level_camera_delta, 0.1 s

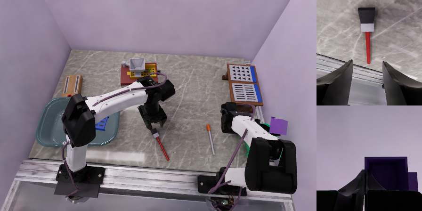R 463 667 256, 98 18 -8, 15 -43 89, 3. L -7 743 319, 1 100 0, 90 -1 43, 42. Camera 849, 1 87 50, 100 -1 0

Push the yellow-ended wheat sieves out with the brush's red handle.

R500498501501500499497 L500500500500500500501
